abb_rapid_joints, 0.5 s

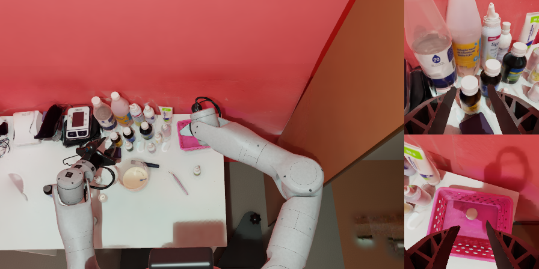R joints -5 -66 -10 -79 132 38 -50, 561 -39 135, 40 9 -91, 28 -96 2, 38. L joints 92 -72 -105 -97 0 37 -37, 521 296 108, 81 -26 -52, -31 -95 0, 44. Camera 45 -37 1310, 38 -1 -92, -2 -100 1
T_ROB_R: MoveAbsJ [-5.2,-65.7,-10.1,-78.7,131.7,38.4,-50.2], vmax, fine, tool0;
T_ROB_R: g_MoveTo 38.4;
T_ROB_L: MoveAbsJ [91.7,-71.7,-104.9,-97.5,0.0,36.6,-37.4], vmax, fine, tool0;
T_ROB_L: g_MoveTo 43.9;

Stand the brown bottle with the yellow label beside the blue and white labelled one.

T_ROB_R: MoveAbsJ [-5.1,-65.7,-10.2,-78.6,131.7,38.3,-50.2], vmax, fine, tool0;
T_ROB_R: g_MoveTo 38.6;
T_ROB_L: MoveAbsJ [86.9,-72.8,-101.9,-88.6,1.3,32.1,-35.6], vmax, fine, tool0;
T_ROB_L: g_MoveTo 43.5;
